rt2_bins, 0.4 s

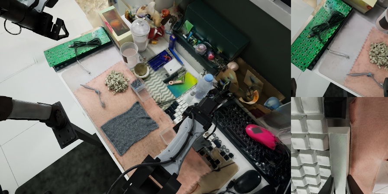R 448 -98 25, 7 6 -100, -100 -4 -7, 15. L 200 417 308, 38 26 -89, 55 -84 -1, 98. Camera 225 -132 785, 20 31 -93, 84 -55 0

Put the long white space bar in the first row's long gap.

0 128 128 126 128 128 128 224 128 128 128 128 128 128 0
